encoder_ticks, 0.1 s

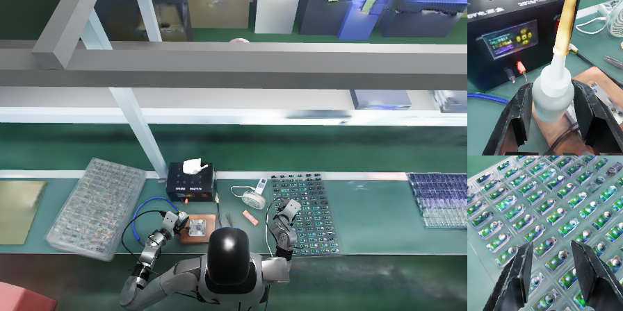R joints -9 -7 -20 -35 59 65 -65, 277 -261 47, 62 -45 -64, -62 -79 -5, 36. L joints 41 67 22 -32 -56 8 -20, 233 202 94, 76 -49 -42, -54 -84 2, 35. Camera -96 2 1186, 50 -1 -87, 0 -100 1
1945,1972,1823,1654,2718,2791,1306,36,2517,2812,2301,1683,1412,2141,1815,35

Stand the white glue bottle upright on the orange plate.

2058,1960,1900,1540,2711,2774,1412,36,2501,2801,2271,1739,1446,2101,1758,25
